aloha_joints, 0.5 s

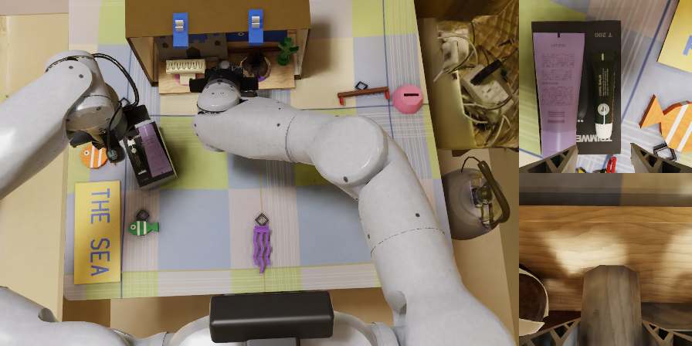R joints -20 -98 -35 -49 -46 10 45, 569 64 42, 72 -1 -69, 1 100 0, 26. L joints 8 -27 8 -103 15 -29 -74, 383 261 160, 0 0 -100, -33 94 -1, 26. Camera 91 11 1116, 22 -1 -98, -5 -100 0
[0.136, -0.468, 0.139, -1.797, 0.257, -0.512, -1.289, 0.31, -0.350, -1.705, -0.607, -0.858, -0.808, 0.166, 0.794, 0.31]

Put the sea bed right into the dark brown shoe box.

[0.136, -0.468, 0.139, -1.797, 0.257, -0.512, -1.289, 0.31, -0.368, -1.735, -0.604, -0.768, -0.803, 0.122, 0.756, 0.00]
